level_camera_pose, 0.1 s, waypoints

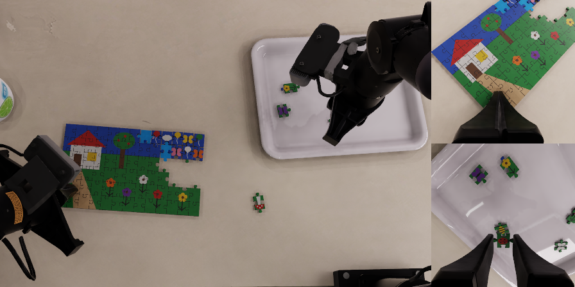R 260 783 283, 1 100 -1, 53 0 85, 23. L -129 821 159, 41 85 33, 66 -3 -75, 0. Camera 836, 9 96 28, 100 -9 0
R565696321501600499553500585023 L468705290541585533566497425000

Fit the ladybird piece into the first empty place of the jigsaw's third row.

R556694318499600500562500578016 L466706289540586531566497425000
